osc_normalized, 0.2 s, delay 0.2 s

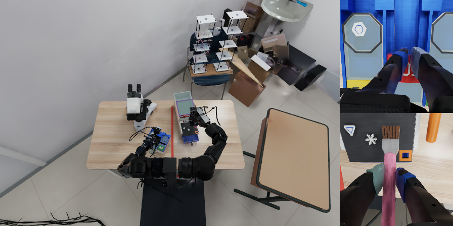R 353 -155 192, -1 0 -100, 17 -98 0, 13. L 279 110 112, 44 -19 -88, -38 -92 1, 3. Camera -167 -11 1354, 47 2 -88, 1 -100 -2

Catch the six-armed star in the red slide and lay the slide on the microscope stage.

[0.000, 0.000, 0.000, 0.000, 0.000, 0.000, 1.00, -0.219, 0.093, -0.009, 0.080, 0.198, 0.008, -0.11]
